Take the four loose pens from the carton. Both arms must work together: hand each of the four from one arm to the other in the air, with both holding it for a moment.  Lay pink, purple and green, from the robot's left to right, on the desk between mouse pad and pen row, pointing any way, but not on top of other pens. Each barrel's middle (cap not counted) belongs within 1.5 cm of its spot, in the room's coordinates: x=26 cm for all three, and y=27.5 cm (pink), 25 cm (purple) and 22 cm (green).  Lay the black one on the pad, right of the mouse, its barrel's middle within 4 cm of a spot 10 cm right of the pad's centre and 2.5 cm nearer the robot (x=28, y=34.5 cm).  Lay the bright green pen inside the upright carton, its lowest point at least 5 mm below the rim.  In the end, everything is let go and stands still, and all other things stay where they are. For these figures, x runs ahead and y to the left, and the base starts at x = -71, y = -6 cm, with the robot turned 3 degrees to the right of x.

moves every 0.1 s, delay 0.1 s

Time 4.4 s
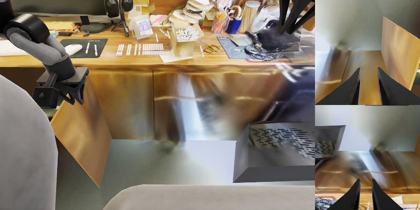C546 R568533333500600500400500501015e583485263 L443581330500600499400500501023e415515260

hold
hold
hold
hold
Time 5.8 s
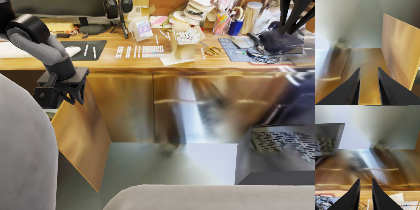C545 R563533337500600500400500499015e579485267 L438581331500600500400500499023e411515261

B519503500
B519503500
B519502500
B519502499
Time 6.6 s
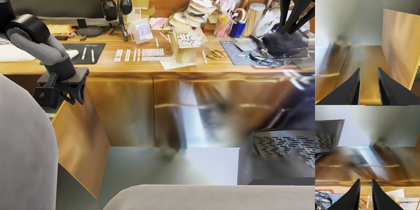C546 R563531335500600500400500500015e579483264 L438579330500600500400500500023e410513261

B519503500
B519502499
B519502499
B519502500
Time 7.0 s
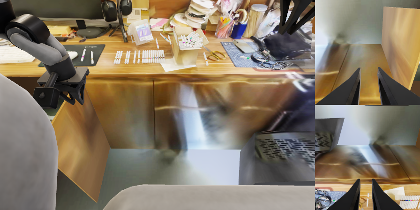C545 R566531337500600500400500501015e580483266 L441579333500600500400500501023e412513264

B519503500
B519503500
B519503499
B519503499
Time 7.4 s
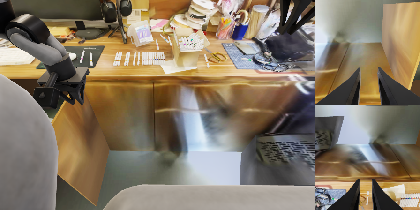C545 R567530334500600500400500502015e582482263 L442578331500600500400500502023e413512262

B519502500
B519502500
B519502500
B519503499
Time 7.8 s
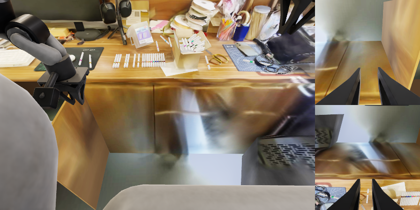C545 R570530337500600500400500500015e585482267 L445578333500600500400500500023e417512263

B519503499
B519503500
B519503500
B519502500
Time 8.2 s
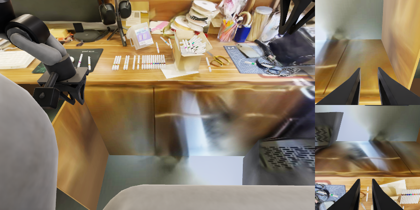C546 R565534332500600500400500500015e580486261 L440582327500600500400500500023e412516257

B519502499
B519502499
B519503500
B519503500
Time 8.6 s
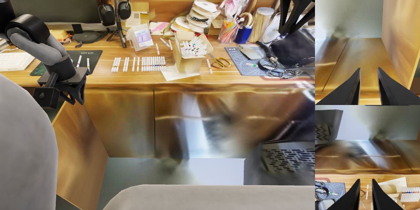C546 R569532334500600500400500500015e584484264 L444580330500600500400500500023e415514260

B519503500
B519503500
B519502500
B519502499
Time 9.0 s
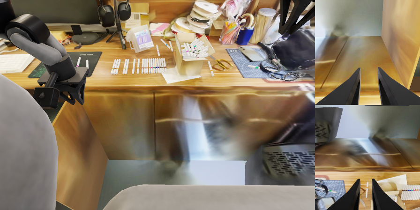C546 R566536335500600500400500501015e580488265 L440584332500600500400500501023e412518262

B519502499
B519503500
B519503500
B519503500
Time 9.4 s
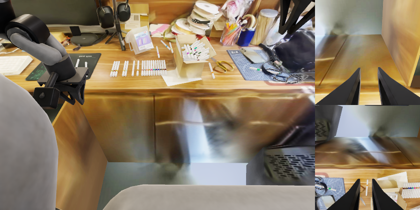C545 R568532333500600500400500501015e583484262 L443580329500600500400500501023e415513260

B519503499
B519502499
B519502500
B519502500
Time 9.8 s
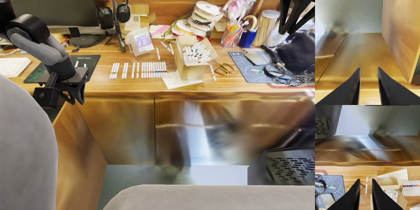C545 R566530335500600500400500502015e579482264 L440578333500600500400500502023e411512264

B519503500
B519503500
B519503499
B519503499
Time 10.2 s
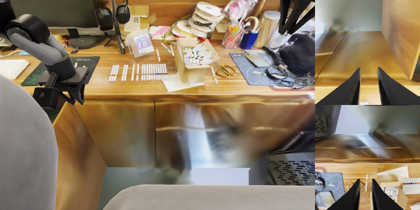C545 R565533334500600500400500500015e580485264 L440582329500600500400500500023e412515259

B519503500
B519502500
B519502500
B519502500
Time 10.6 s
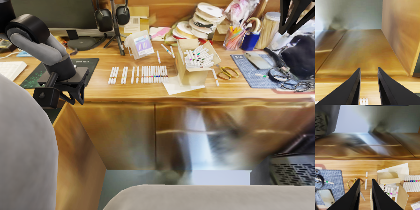C546 R568534334500600500400500500015e584486263 L443582329500600500400500500023e415516260

B519503499
B519503499
B519503499
B519503500
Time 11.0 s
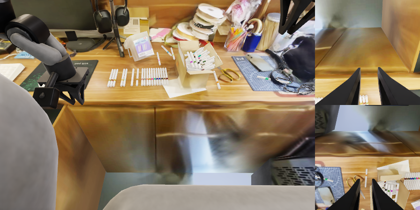C545 R568531335500600500400500501015e583483264 L443579331500600500400500500023e415513261

B519502500
B519502500
B519502500
B520503500
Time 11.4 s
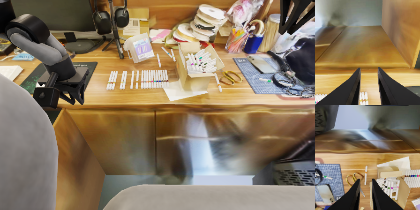C545 R568533336500600500400500500015e584485266 L443581331500600500400500500023e415515261

B520503499
B519503499
B519503500
B519502500
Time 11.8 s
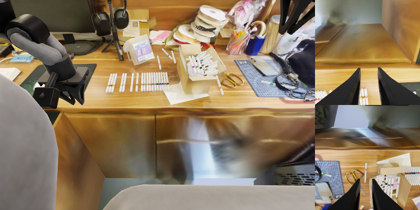C545 R569531337500600500400500502015e583483267 L444579335500600500400500502023e415513266

B519502500
B519502499
B519503499
B519503500
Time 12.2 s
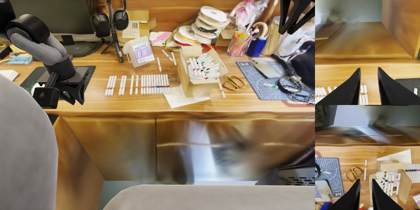C545 R567532335500600500400500501015e582483265 L442580331500600500400500500023e413513261

B519503500
B519503500
B519502500
B519502499
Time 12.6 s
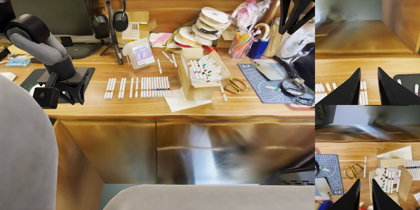C546 R567533333500600500400500501015e582485262 L442581329500600500400500501023e414515260

B519502500
B519503500
B519503499
B519503499
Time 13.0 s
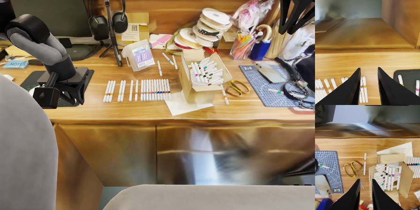C547 R567533334500600500400500501015e582485263 L442581331500600500400500501023e413515261

B519503500
B519502500
B519502500
B519502500
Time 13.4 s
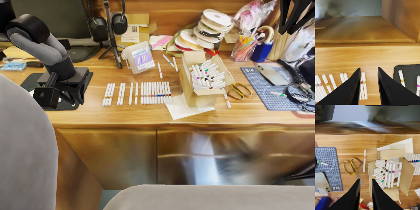C546 R571530334500600500400500501015e586482263 L446578330500600500400500501023e418512260

B519503499
B519503499
B519503500
B519503500
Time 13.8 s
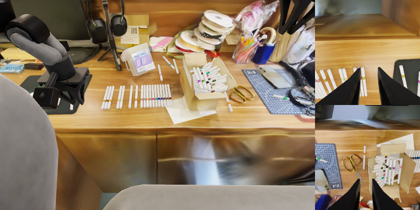C546 R567532340500600500400500500015e582484269 L442580335500600500400500500023e414514265

B519503500
B519502500
B519502499
B519502499
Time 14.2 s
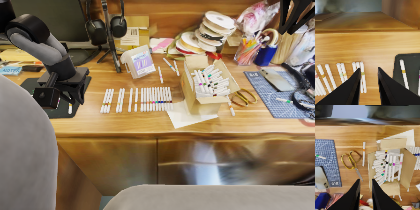C546 R566532335500600500400500501015e581484264 L441580331500600500400500501023e412514261

B519503500
B519503500
B519503500
B519503499
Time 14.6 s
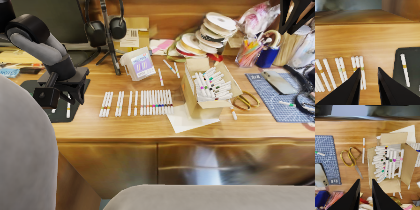C546 R569534334500600500400500502015e583486263 L444583331500600500400500502023e415516262

B519502499
B519502500
B519502500
B519503500
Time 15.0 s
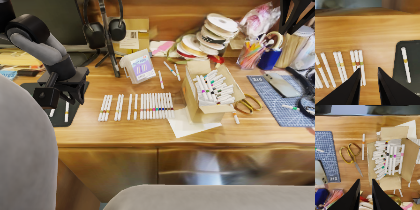C546 R566537334500600500400500500015e581489263 L441585329500600500400500500023e413519260

B514502500
B509502500
B505502500
hold
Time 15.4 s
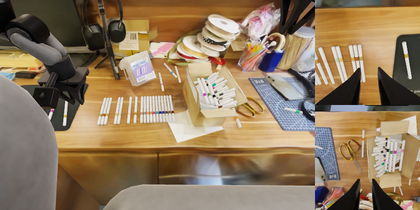C546 R566535335500600500400500501015e581487264 L441583331500600500400500500023e412517261

hold
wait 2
R499502501e500500502
R496507503498499499500e500502506
R491516506497499500500e501505512
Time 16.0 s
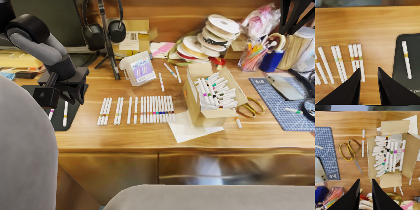C546 R566536335501600500400501501015e581487265 L441583331500600500400500500023e412517261

R486525510495498500500e501509519
R482533512494498500500e501512524
R480539514494498500500e501516528
R476543515494497501500e502519529
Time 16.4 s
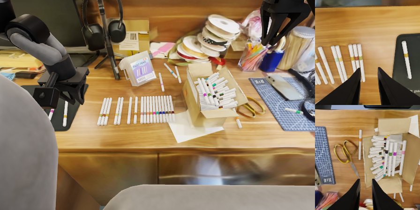C546 R561545339501600495400501499015e581491272 L441583331500600500400500500023e412517261

R474545516495497501500e502522531
R473547517497497502500e502525530
R471547519499497504500e502527529
R471544520500498505500e501529527
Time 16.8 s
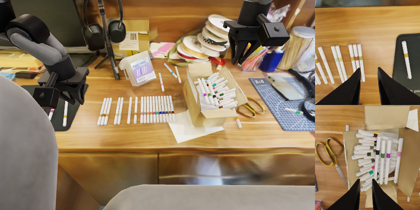C546 R551562347500600491400500495015e582500283 L441583331500600500400500500023e412517261

R471542519501499505500e501530525
R472539519502499506500e501530522
R474534518503500506500e501528519
R477529517503501506500e501525515
